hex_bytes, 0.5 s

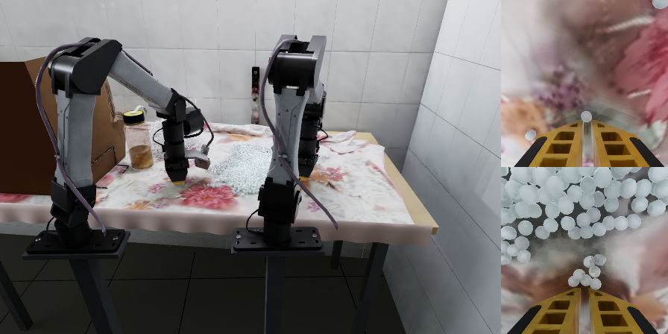R 166 473 819, 1 100 0, 37 0 93, 5. L -221 476 799, -2 100 0, 26 1 -96, 5. Camera 488, 0 47 88, 100 0 0

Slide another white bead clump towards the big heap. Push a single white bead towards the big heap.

8D77F77E57FF7FE753F279F981B80980680F936F46
